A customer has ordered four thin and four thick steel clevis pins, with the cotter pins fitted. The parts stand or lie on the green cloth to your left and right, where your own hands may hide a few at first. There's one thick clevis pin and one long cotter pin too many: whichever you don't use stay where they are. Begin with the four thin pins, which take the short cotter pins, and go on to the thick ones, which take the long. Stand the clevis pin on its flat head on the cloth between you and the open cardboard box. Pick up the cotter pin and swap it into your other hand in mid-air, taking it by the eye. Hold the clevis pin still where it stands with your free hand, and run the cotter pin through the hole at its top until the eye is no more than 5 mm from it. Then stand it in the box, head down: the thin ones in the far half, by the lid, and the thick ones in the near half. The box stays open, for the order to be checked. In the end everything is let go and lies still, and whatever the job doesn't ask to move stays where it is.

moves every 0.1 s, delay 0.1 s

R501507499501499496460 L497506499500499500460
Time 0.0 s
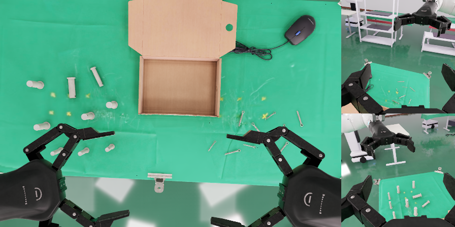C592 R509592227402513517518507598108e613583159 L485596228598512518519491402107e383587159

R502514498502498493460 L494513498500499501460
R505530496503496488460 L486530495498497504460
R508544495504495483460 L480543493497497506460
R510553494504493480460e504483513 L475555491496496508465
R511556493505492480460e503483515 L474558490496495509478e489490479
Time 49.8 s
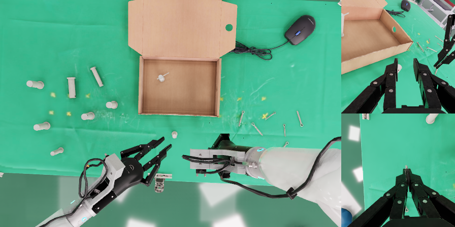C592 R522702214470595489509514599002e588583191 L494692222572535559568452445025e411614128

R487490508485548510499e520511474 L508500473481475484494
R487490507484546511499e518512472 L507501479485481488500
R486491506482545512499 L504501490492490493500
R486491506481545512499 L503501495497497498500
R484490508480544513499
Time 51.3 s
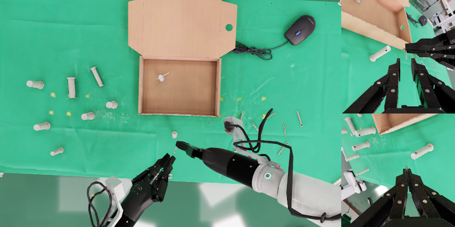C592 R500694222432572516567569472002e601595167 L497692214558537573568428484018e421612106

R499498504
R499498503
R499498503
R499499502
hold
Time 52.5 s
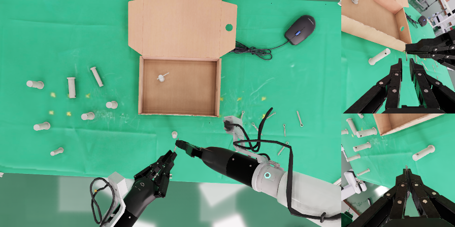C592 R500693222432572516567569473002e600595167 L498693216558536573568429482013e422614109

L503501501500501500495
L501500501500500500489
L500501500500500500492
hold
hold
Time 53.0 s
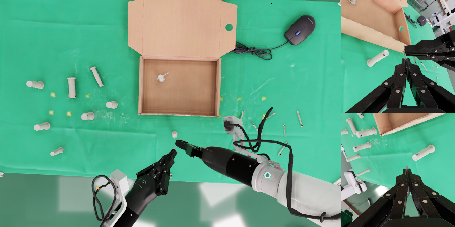C592 R500693222432572516567569473002e600595167 L499693217559536572567428481002e422614110

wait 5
R500500500500500500514
R500500500500500500511
R500500500500500500508
hold
hold
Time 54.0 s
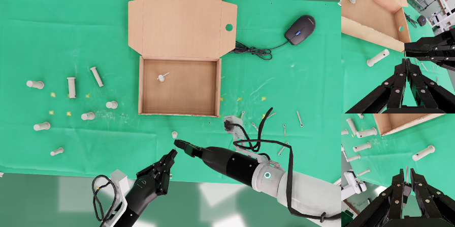C592 R500693223432572516567569473012e601595167 L499693217559536572567428481002e422615110

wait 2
R505495498500499501500
R509490497499499503500
R516492496503495502500
R518497494508491500500
R514511494515486496500 L498501499503502504499
R509522495522481493500 L495502498506504508499
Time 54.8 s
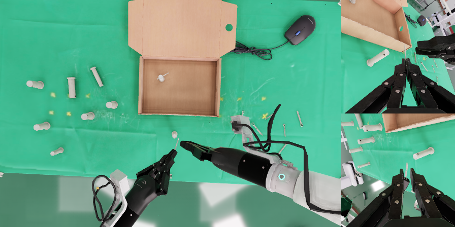C592 R505690223429569516568572490012e602594164 L499693217559536572568429480002e422614110

R502527495528476491500 L489506495509508512499
R498526495531472490500 L485510492511510516499e486497504
R496526496532472489523 L478513492515514522499
R495525498532473489523 L477512492518516525499
R491527498530474488515 L475514493518516525499
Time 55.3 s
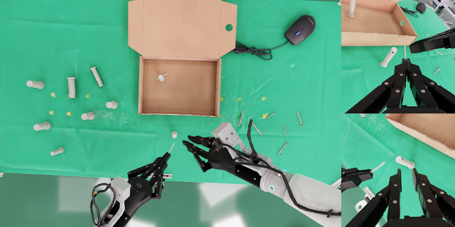C592 R507702224433570523566543562025e598601158 L493697214561539569579458454002e418614111

R487529500529476488500 L478514492516516523499
R479522504522484492500 L483514495512512518499
R474516505514492496500 L486513498508508513499
R479508504507496499500 L495510501505505508499
R487504501 L500508504503502504499
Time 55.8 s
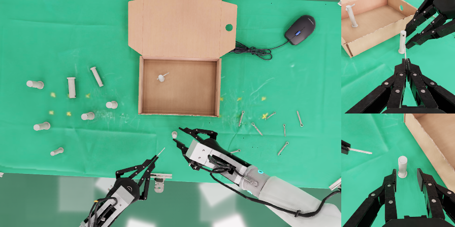C592 R500713227435569531544501590034e589609154 L485703211562544565573497432002e414613113

R494502500500500501482 L501504504
R497501500501500501482 L502500502
R498501499500501501472
R498501496499500500481
R499501497499500500489
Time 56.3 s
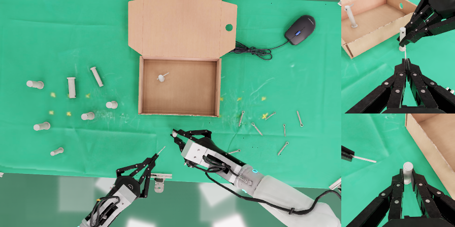C592 R497713228434568533544500590012e586611153 L486705212562544565573500431002e415614114

R500501498500500500488
R501501499500500500488
R501502498
R501502498
R500502499
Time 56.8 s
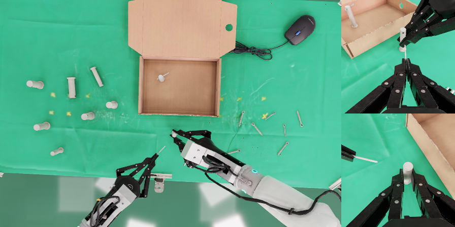C592 R497713227434568532544500590012e586611153 L485705212561544565573500431002e415614114

R500502499
R500502499
R501502499
R501501498
R501501498
R501502498
R501501499
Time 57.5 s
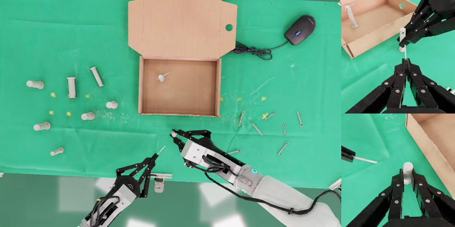C592 R497713228434568533545500590013e586611153 L485705212561544565573500431002e415614114

R500501499
hold
hold
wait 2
L503500504500499501499
L507500508500498501499
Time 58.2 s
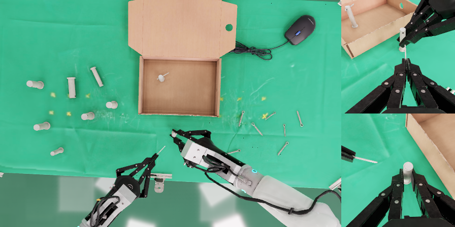C592 R497713228434568533545500589013e586611153 L485705213561545565573500432002e416614114

L513499510499497499499
R500500500 L515500510499496499499
L513498509
L510498506
L504500503
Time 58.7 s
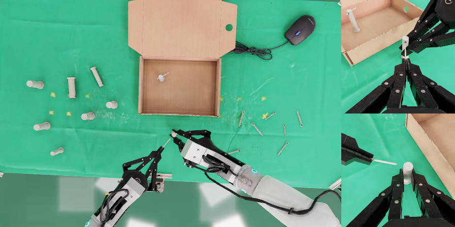C592 R497713228434568532545500589013e586611153 L490705217558545568576500435002e420615114

L503500502
L502500501
L502500500
hold
hold
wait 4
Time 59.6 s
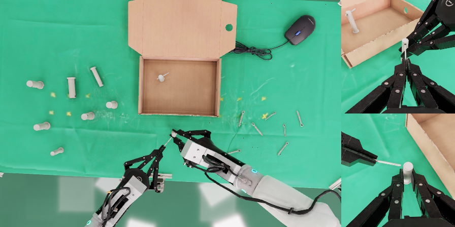C592 R497713228434568532545500589013e586611153 L491705218558545568576500435002e420616114

hold
L501501500
hold
L501500501
L501499501
L501500501
L501500501
L502500502
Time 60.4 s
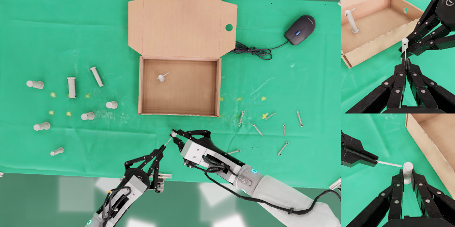C592 R497713228434568532545500589013e586611153 L491705219558545568576500435002e420616115

L502500501
L501500501e495500504
L501500501e495499504
hold
hold
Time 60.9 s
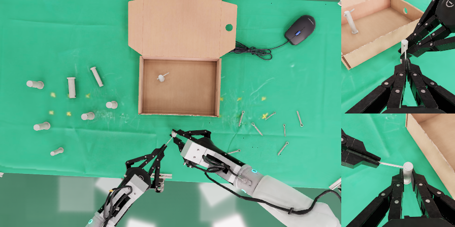C592 R497713228434568532545500589013e586611153 L492705219558545568576500435002e419616116

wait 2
L501500502
L502500503
L504500506
L506500507
L507500508
L508500508
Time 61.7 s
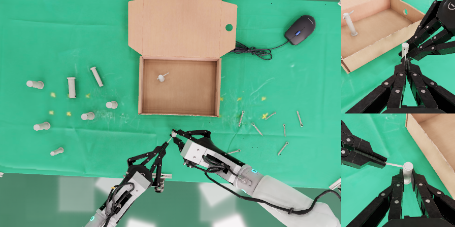C592 R497713228434568532545500589013e586611153 L493705221558545568576500435002e420616117

L507500509
L507500509
L506500507
L504500505
L502500502
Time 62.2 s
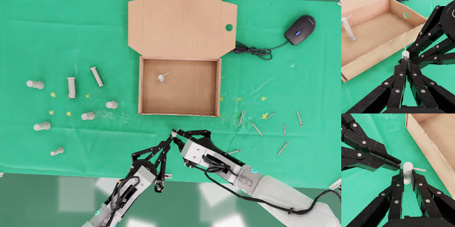C592 R497713228434568532545500589013e586611153 L496705225558545568576500435002e421618120

hold
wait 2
L501500500500500500514
L501500500500500500509
L501500500500500500506
hold
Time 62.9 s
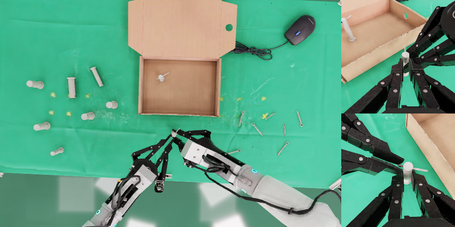C592 R497713228434568532545500589013e586611153 L497705225558545568576500435010e421618120

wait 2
L499500499
L498499498
L495498495
L493499493500500499500
R500492499500498501490 L484498487
R500483499500496502490 L477497482499500498500
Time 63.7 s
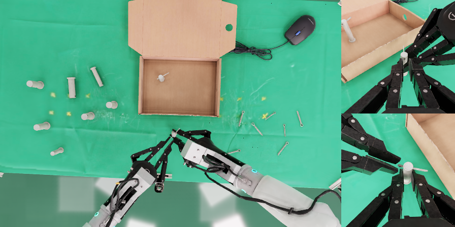C592 R497713227434568532544501590013e586610154 L496703223559544568576500435010e420617118

R500466508498497506490 L459496480499499498500
R499452518497500509490 L444496481498497499500
R500458540493510510490 L434497485498496501500
R501469554489518510490 L433497488498495501500
R497479568495518507490 L431497491497494502521
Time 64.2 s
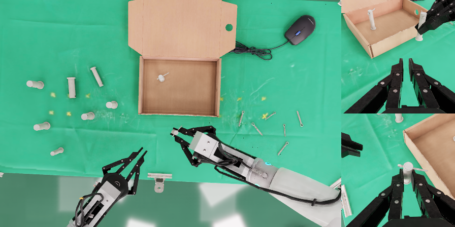C592 R498701232428564528548517586013e590607160 L473699216557543570579497438010e409610113

R493486575502515503490 L433496491497495502521
R492494574509508497490 L433495491497495502514
R491498570515502492490 L431496492497494503500
R490509550511501491490 L432495492497494504500
R489520532505502492490 L433495492496494504500
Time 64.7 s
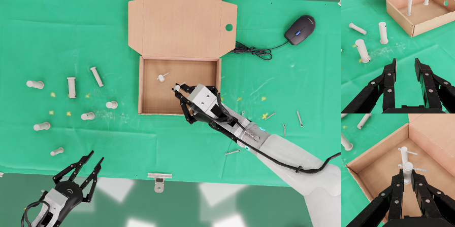C592 R499702264438564545563506578013e579607171 L440697213548547574585496447030e398601110

R490520515501502495490 L434495493496494504500
R490513509499503498490 L434496493496494505500
R493506507 L445500496496495505500
R494502507 L457504498496496504500
R494496507 L476508501497498503500
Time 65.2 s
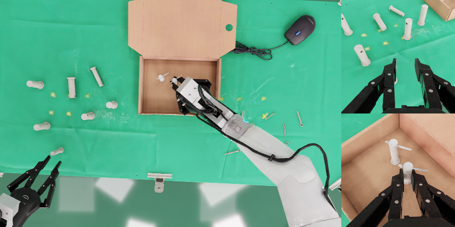C592 R498713269445569547565500576013e568608176 L411696210537556575590499456030e390592110

R495495504 L490511505498499503500
R496495504e502497504 L499506505
R497495504e502497505 L500501503
R499495505
R500495505
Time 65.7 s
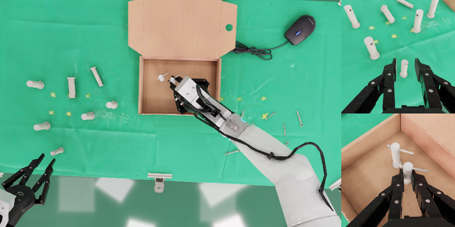C592 R496713269445569547565500576013e567608177 L407699211534558574591500458030e389592112

R499496504
R500498502
R500499502
R499498502
hold
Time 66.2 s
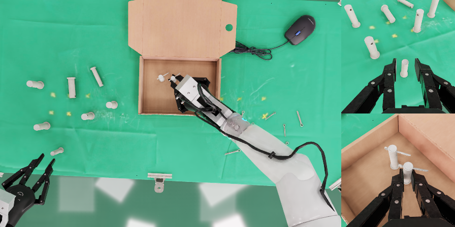C592 R496712270445568548565500576013e567608177 L407699211534559574591500458030e389592112

hold
hold
hold
R500502500 L502506502497494501500
R500503500 L503512503494489502500
R498502499 L504520501493486502500
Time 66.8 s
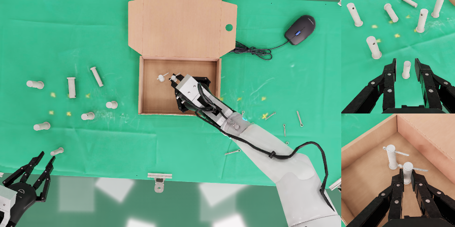C592 R497712270445569548566500576013e567608178 L407700213529560574593500463030e390592110

R496501499 L500528501492484502500
R497501500 L503520503496490500500
R497501499 L504512503
R497501498499499501516 L500506503500500500485
R497501498499499500516 L502501503500500500485
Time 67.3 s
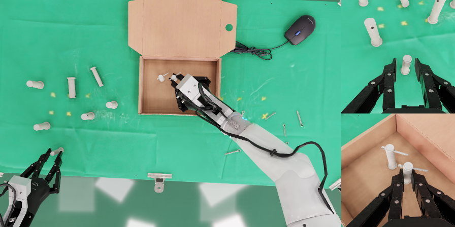C592 R497713270445568548565500576013e566608178 L408709214517567573598500478028e395595106

R497501498500500500513 L501499502500500500474
R498500499 L500499500500500500481
R501503497 L500500499500500500488
L499500500500500501488
L500500500500500500488
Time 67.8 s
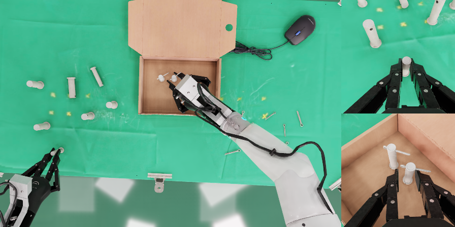C592 R496713270445568548565500576027e565608178 L408709214517567573598500478012e395595106

hold
hold
hold
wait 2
R503498496499500501500 L500492500501502499490
R507495493 L500484500503503497490
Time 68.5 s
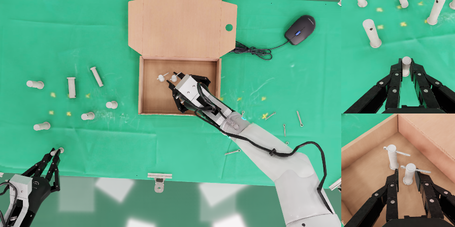C592 R496712270444568548565501576027e566608178 L409708214517566573597499477012e394595107

R513495491500498500500 L508479501504508497490
R517496489500497500500 L519478501504513497490
R519493487500495499500 L540483504505519497490
R521489486501492497500 L553490508506521498490
R529479483505487493500 L562493513507523498490
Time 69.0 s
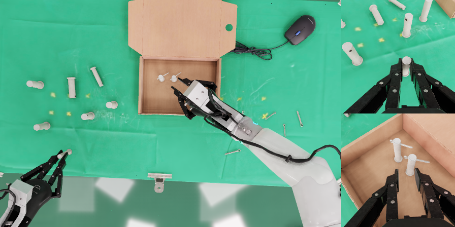C592 R500708264440567544560502580027e576606175 L421701214537560571590496457012e390593112

R535469482508484491500 L564494516507524499490
R547474482514481486500 L563494518506524499490
R556483482517479481500 L563492520506525499490
R563494476519473477483e541476481 L563493521506525500490
R568500474522468475483 L565492522506524500490
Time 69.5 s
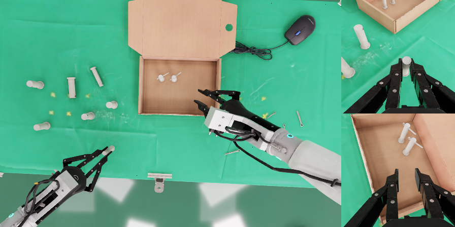C592 R518696255442572538525471592025e596597169 L454701217566555552563498422012e391600133

R568502473519464476488 L567492521505523500490
R564502472516461477500 L567492520503523500490
R562498478511459477500 L568492521503522501490
R561496480508458476500 L570492523503521503490
R562494482504457475500 L560498518502519505490
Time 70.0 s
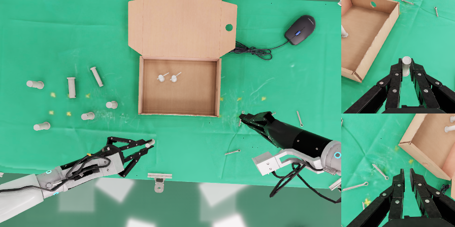C592 R550698240452585522443451566010e606587169 L485702222580556523527500404012e401605161

R564495481500459474500 L547503515502517508490
R560497484499464474500 L527508511500512509490
R554501485498469475500 L514510509499508508490
R539515488499473480500 L504510506499503505490
R522526495501477485500 L505505504
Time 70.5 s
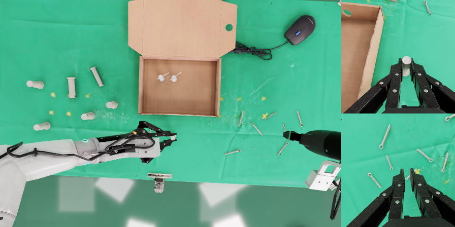C592 R581700228488599499401488512010e603577182 L500707226574567504506500400012e415603182

R507527498502484491500 L503503501
R499524497501490496500 L502500501
R498513499501496498500 L503498501
R498505500 L502498501
L501498502
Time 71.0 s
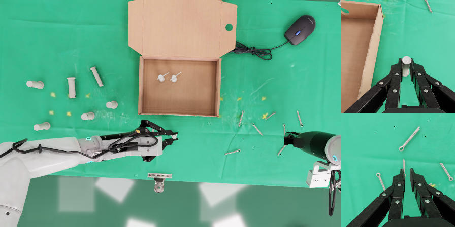C592 R585710227501600500400501492010e600581184 L500708226574567504506500400012e418603183

Le505500502
hold
L501500498
L501501498
Le504500502
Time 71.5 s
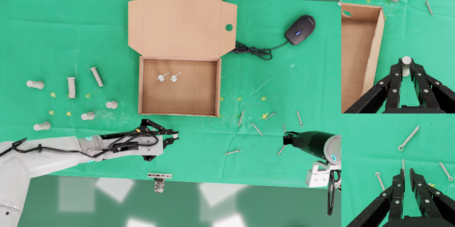C592 R585710227501600501400501492010e599581184 L501708226574567504506500400012e418603183

hold
hold
hold
R502507500 L500501500
R504515500500499500500 L500502500
R501519498 L500502499
